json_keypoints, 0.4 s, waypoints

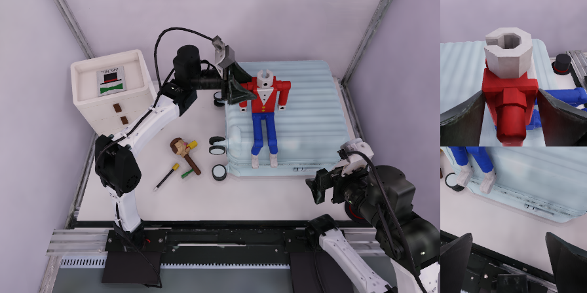R 100 -268 330, 84 33 -42, 36 -93 0, 84. L 362 -90 385, 0 -100 0, -100 0 -1, 56. Camera -198 -24 971, 52 4 -85, 1 -100 -4
{"right": {"points": [-0.8, -307.4, 381.0, 81.5, -219.2, 330.5, 119.4, -315.9, 330.1]}, "left": {"points": [361.8, 30.3, 384.5, 324.1, -89.9, 384.5, 400.1, -89.6, 385.6]}}

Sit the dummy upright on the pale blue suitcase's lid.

{"right": {"points": [-0.2, -307.6, 381.4, 82.4, -219.4, 331.0, 120.4, -317.0, 331.2]}, "left": {"points": [362.9, 30.3, 380.9, 346.6, -89.9, 380.5, 381.6, -89.6, 380.5]}}
